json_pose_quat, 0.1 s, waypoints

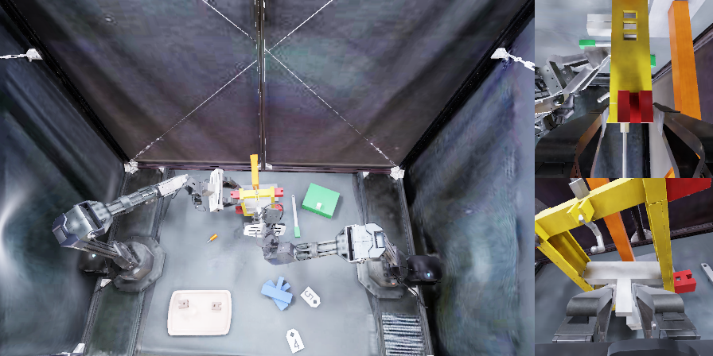R 186 8 111, 88 22 -42, 9 -95 -30, 18. L 217 76 198, 7 -77 -64, 100 9 0, 42. Camera -241 -32 1236, 45 1 -89, 2 -100 0
{"right": {"position": [0.186, 0.008, 0.111], "rotation": [0.155, -0.840, 0.040, -0.518], "gripper": 0.018}, "left": {"position": [0.217, 0.076, 0.198], "rotation": [0.313, 0.611, 0.668, -0.287], "gripper": 0.042}}

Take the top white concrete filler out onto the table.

{"right": {"position": [0.186, 0.005, 0.123], "rotation": [0.196, -0.832, 0.064, -0.515], "gripper": 0.000}, "left": {"rotation": [0.314, 0.608, 0.670, -0.287], "gripper": 0.000}}
